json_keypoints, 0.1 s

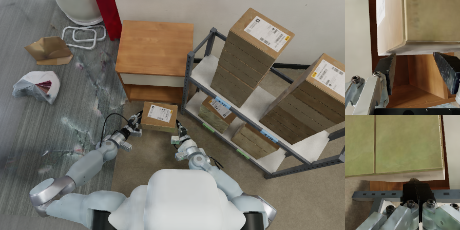R 479 0 234, 88 37 -30, 33 -2 94, 0. L 512 202 234, 80 -51 -32, -34 5 -94, 47. Camera 46 26 1519, 34 0 -94, 3 -100 1
{"right": {"points": [373.2, -44.0, 270.2, 475.5, 0.6, 225.0, 482.1, 0.2, 243.9]}, "left": {"points": [415.4, 262.6, 272.6, 500.3, 203.6, 203.1, 523.1, 200.4, 265.7]}}

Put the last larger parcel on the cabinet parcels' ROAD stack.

{"right": {"points": [346.8, -65.9, 317.4, 455.8, -32.7, 278.4, 461.1, -33.6, 297.6]}, "left": {"points": [416.5, 218.9, 323.4, 495.4, 150.0, 256.1, 517.0, 145.5, 318.5]}}
